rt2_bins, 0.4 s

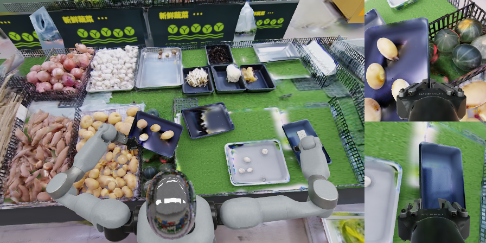R 422 -807 94, 34 -35 -87, 9 -91 40, 43. L 497 208 74, 6 -55 -83, -86 40 -33, 5. Camera -128 -30 1363, 53 -2 -85, -6 -100 -1

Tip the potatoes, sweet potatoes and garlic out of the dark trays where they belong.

0 128 128 128 128 128 128 145 128 127 129 128 128 128 255
